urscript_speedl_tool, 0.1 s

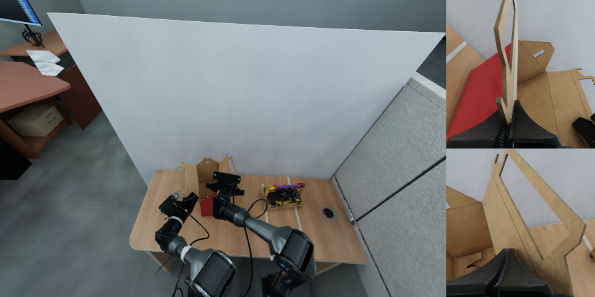R 36 713 465, 13 56 82, 98 4 -19, 0. L -118 735 406, 27 32 91, 60 -79 10, 3. Camera 924, 2 72 69, 100 -3 0

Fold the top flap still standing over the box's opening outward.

speedl(in_tool([-0.008, 0.026, 0.017, -0.03, 0.02, 0.03]), a=5) # right
rq_move(255) # right
speedl(in_tool([0.002, -0.011, 0.001, -0.08, 0.01, -0.14]), a=5) # left
rq_move(255) # left
